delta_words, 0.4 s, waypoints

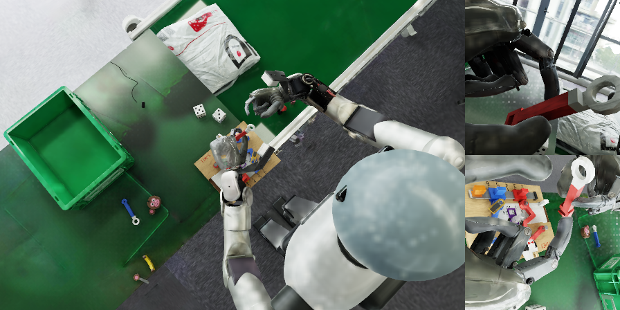R 73 969 317, -32 -15 -94, -93 26 27, 39, tips 93 96 105, 39 149 136, 15 103 70, -4 109 76, -20 105 68. L 25 996 256, 26 59 76, 51 59 -63, 12, tips 91 -112 95, 40 -131 129, 15 -102 70, -3 -112 70, -17 -107 70. Camera 1236, -1 98 18, 100 1 0

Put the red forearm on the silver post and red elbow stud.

R right 3 down 1 away 9 tipaway 1 tipright 1 open 5t500501500i500500500 L down 1 tipaway 0 close 12m500500500
